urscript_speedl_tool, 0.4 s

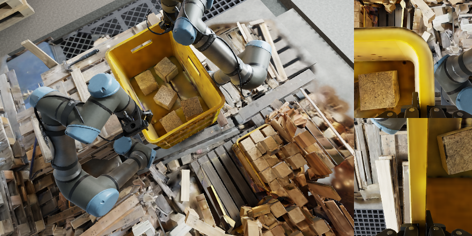R -77 739 653, -5 98 19, -88 5 -48, 10. L -195 741 167, 14 97 -20, -88 3 -47, 10. Camera 1306, -8 96 27, 100 8 0

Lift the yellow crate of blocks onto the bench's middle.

speedl(in_tool([-0.020, -0.032, 0.009, 0.01, 0.00, 0.10]), a=5) # right
rq_move(255) # right
speedl(in_tool([-0.059, 0.009, -0.012, -0.03, 0.00, 0.12]), a=5) # left
rq_move(255) # left
